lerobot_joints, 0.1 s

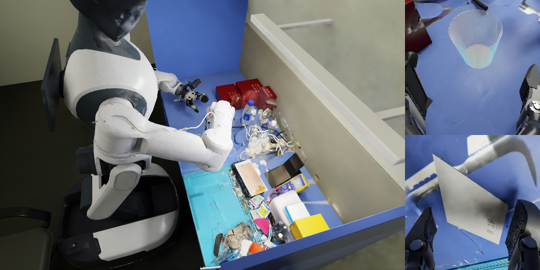R joints -12 -75 -12 -77 -13 9 70, 382 -32 10, -2 2 -100, 85 -53 -3, 75. L joints 103 -60 -89 -96 77 -39 7, 375 222 72, 67 -67 -31, -71 -71 0, 96. Camera 116 -694 935, 17 62 -76, 96 -27 0
{"right_j1.pos": -12.4, "right_j2.pos": -74.6, "right_j3.pos": -12.1, "right_j4.pos": -76.7, "right_j5.pos": -13.2, "right_j6.pos": 9.3, "right_j7.pos": 69.8, "right_grip.pos": 62, "left_j1.pos": 103.3, "left_j2.pos": -59.9, "left_j3.pos": -89.2, "left_j4.pos": -95.5, "left_j5.pos": 76.6, "left_j6.pos": -39.5, "left_j7.pos": 7.2, "left_grip.pos": 79}

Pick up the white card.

{"right_j1.pos": -12.4, "right_j2.pos": -74.9, "right_j3.pos": -12.8, "right_j4.pos": -77.3, "right_j5.pos": -14.2, "right_j6.pos": 10.9, "right_j7.pos": 69.6, "right_grip.pos": 61, "left_j1.pos": 103.3, "left_j2.pos": -59.9, "left_j3.pos": -89.2, "left_j4.pos": -95.5, "left_j5.pos": 76.6, "left_j6.pos": -39.5, "left_j7.pos": 7.2, "left_grip.pos": 80}
